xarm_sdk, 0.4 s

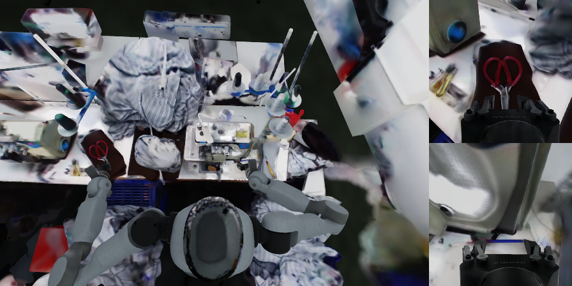R 393 -178 9, 57 11 -82, 21 -98 1, 67. L 313 655 102, 56 42 -72, 60 -80 0, 42. Camera 29 3 1348, 33 1 -94, 5 -100 1
right.set_servo_cartesian([392.6, -178.4, 8.9, 179.5, -35.3, 12.1])
right.set_gripper_position(564)
left.set_servo_cartesian([313.1, 655.2, 102.4, -179.9, -44.3, 36.7])
left.set_gripper_position(349)

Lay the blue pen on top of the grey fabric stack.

right.set_servo_cartesian([391.1, -210.9, 75.2, 179.6, -34.5, 13.1])
right.set_gripper_position(223)
left.set_servo_cartesian([313.2, 655.2, 102.2, -180.0, -44.3, 36.7])
left.set_gripper_position(347)
